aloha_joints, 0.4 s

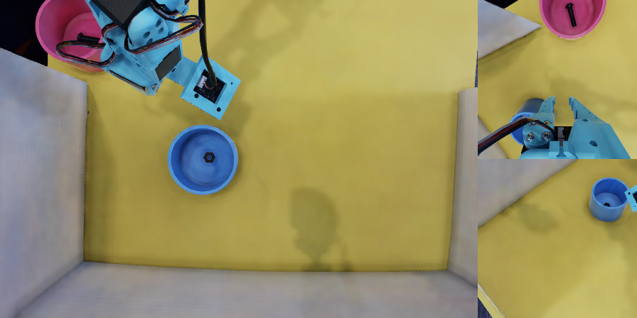R joints 40 -2 8 74 18, 170 -137 86, 8 -9 -99, -91 40 -11, 18. Camera 233 -41 446, 4 -1 -100, -5 100 -1
[0.692, -0.028, 0.133, 1.292, 0.306, 0.16]

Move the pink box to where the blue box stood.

[0.946, -0.022, 0.140, 1.291, 0.317, 0.16]
